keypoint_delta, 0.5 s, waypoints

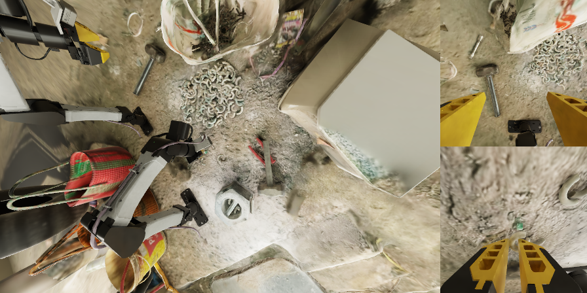R -323 544 -32, -2 99 -11, 55 -8 -83, 13. L -573 268 360, 38 87 31, 61 1 -79, 94. Camera 573, -37 93 -1, 93 37 0

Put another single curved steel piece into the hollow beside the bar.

R558397404503498516507503533 L500500500503500496498500504
